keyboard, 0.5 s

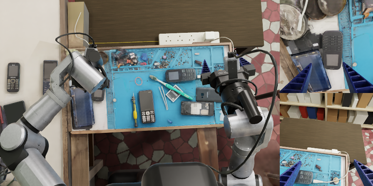R 271 1216 224, -14 59 79, 98 -2 19, 103. L -161 1357 153, 0 100 2, 100 0 -8, 61. Camera 1417, 0 100 9, 100 0 0

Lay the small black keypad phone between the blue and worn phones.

L> d10 f7 k1
